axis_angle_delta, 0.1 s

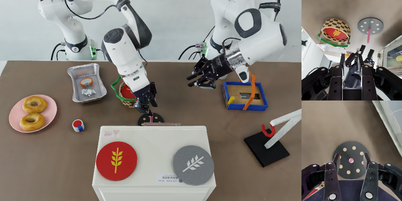R 527 -1 109, 19 38 -91, 90 -43 0, 45. L 460 148 203, -4 -71 -70, 97 12 -19, 26. Camera 1059 -40 887, -59 4 -80, 2 100 3

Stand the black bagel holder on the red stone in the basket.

right position: -0.1 -0.2 0.2; rotation: -0.80 0.58 -0.16 0.2; gripper: 4.5
left position: -0.9 1.0 0.7; rotation: 0.20 -0.68 -0.70 2.3; gripper: 2.6
